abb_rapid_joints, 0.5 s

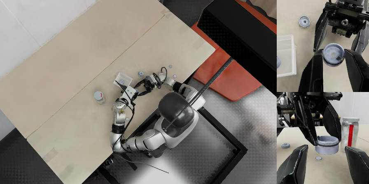R joints -21 -21 22 20 37 -22 65, 264 1 94, 19 96 20, 98 -19 -2, 43. L joints -42 52 -23 -25 -40 52 -46, 264 15 110, 15 -82 -55, -98 -20 2, 24. Camera -24 255 1392, 21 -19 -96, -67 -74 0
T_ROB_R: MoveAbsJ [-21.2,-21.0,22.0,20.1,36.9,-22.3,65.0], vmax, fine, tool0;
T_ROB_R: g_MoveTo 43.4;
T_ROB_L: MoveAbsJ [-42.0,51.6,-23.4,-25.4,-40.2,52.5,-45.8], vmax, fine, tool0;
T_ROB_L: g_MoveTo 24.3;

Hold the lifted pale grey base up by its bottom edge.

T_ROB_R: MoveAbsJ [-21.2,-21.0,22.1,19.5,36.9,-21.8,64.6], vmax, fine, tool0;
T_ROB_R: g_MoveTo 39.4;
T_ROB_L: g_MoveTo 0.0;
